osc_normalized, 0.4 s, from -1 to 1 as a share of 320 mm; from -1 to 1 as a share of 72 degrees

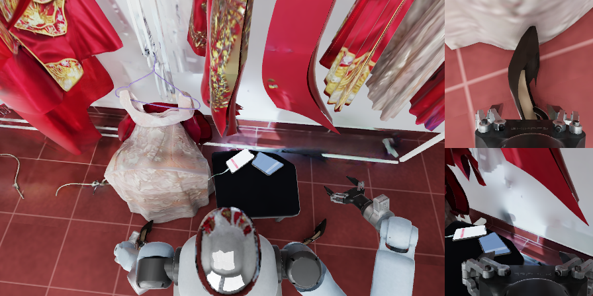R 306 -449 723, 75 31 -58, 38 -92 1, 104. L 158 530 35, 29 2 -96, -41 -90 -14, 72. Camera 2 5 1747, 41 0 -91, -2 -100 -1

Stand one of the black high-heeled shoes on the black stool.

[0.000, 0.000, 0.000, 0.000, 0.000, 0.000, -1.00, 0.000, -0.003, 0.028, 0.000, 0.000, 0.000, 0.39]
